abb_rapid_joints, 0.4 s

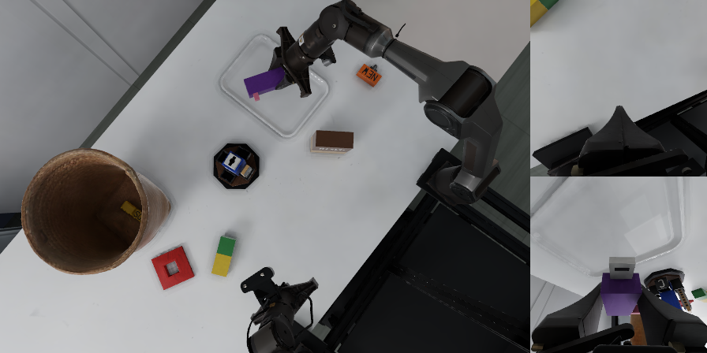R joints 2 125 -104 33 62 106, 502 -210 124, 25 44 -86, -86 52 1, 42. L joints -24 73 -39 -19 58 1, 165 165 117, -5 -26 -96, -27 -93 26, 0. Camera 335 44 938, 5 -6 -100, -77 -64 0
T_ROB_R: MoveAbsJ [1.8,124.7,-103.8,33.3,61.8,106.2], vmax, fine, tool0;
T_ROB_R: g_MoveTo 41.8;
T_ROB_L: MoveAbsJ [-23.7,73.4,-39.2,-19.3,57.6,0.6], vmax, fine, tool0;
T_ROB_L: g_MoveTo 0.0;

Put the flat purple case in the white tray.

T_ROB_R: MoveAbsJ [-0.3,130.9,-107.6,32.7,56.2,110.8], vmax, fine, tool0;
T_ROB_R: g_MoveTo 0.0;
